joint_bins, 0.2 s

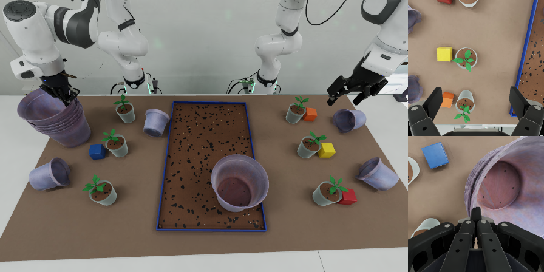R joints -13 -21 1 -130 -11 109 3, 431 -535 240, -4 -18 -98, -18 -97 19, 2. L joints 5 -2 -5 -93 -3 92 2, 553 437 340, -1 -3 -100, 3 -100 3, 88. Camera 1003 -44 802, -58 4 -81, 4 100 2

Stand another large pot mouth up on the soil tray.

129 127 128 144 129 111 125 1 128 128 128 128 128 128 128 255
